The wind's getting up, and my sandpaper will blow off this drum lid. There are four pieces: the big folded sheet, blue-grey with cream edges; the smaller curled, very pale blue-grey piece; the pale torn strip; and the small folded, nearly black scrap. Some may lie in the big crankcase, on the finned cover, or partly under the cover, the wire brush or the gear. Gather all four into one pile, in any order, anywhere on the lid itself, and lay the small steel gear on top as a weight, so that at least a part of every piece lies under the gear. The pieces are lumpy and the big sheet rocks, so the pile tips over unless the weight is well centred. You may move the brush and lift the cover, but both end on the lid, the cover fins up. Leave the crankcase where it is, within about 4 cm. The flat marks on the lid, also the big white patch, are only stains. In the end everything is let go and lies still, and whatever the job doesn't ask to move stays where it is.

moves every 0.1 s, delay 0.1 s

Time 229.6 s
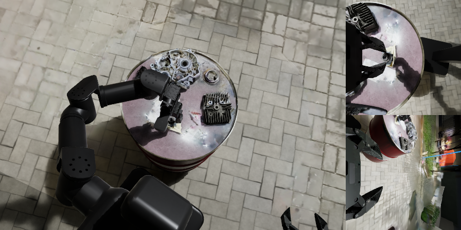C575 R620780237519557580597500477095e533772170 L498819330500599489408504540040e420739321

L499505497500500500509
L499502497500500500508
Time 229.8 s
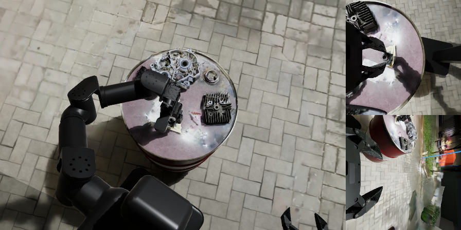C575 R620780237519557580597500477095e533772170 L498820330500599489408504540043e420739321

L499502498
L499502498
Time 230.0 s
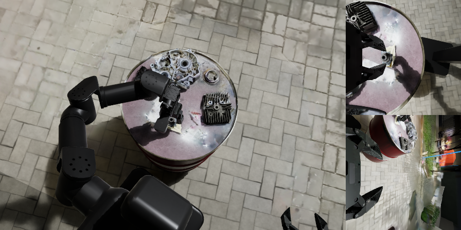C575 R620780237519557580597500477095e533772170 L498820329500599490408504539048e420739321

hold
hold
